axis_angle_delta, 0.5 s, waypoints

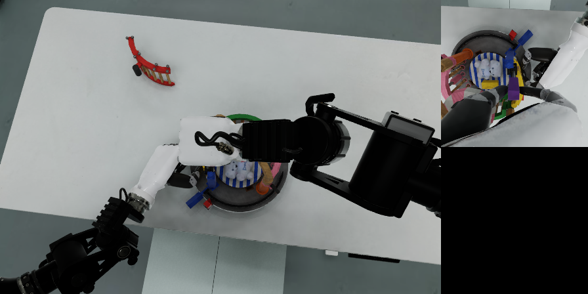R 338 49 167, -6 0 -100, 0 100 0, 12, tips -25 138 199, -32 170 214, -39 127 163, -60 130 156, -82 134 150. L 366 67 21, 18 -88 -44, 97 9 22, 0, tips 29 123 188, 30 160 196, 37 127 148, 58 132 142, 80 136 135. Camera 184 -1 773, 29 4 -96, 9 -100 -1

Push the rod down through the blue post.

right position: 0.0 0.1 -1.5; rotation: -0.30 0.94 0.17 0.3; gripper: 0.0; thumb: 0.0 0.0 0.0; index: 0.0 0.0 0.0; middle: 0.0 0.0 0.0; little: 0.0 0.0 0.0
left position: 0.0 0.0 0.1; rotation: -0.88 0.08 -0.46 0.1; thumb: 0.0 -0.1 0.0; index: 0.0 0.1 0.0; middle: 0.0 0.0 0.0
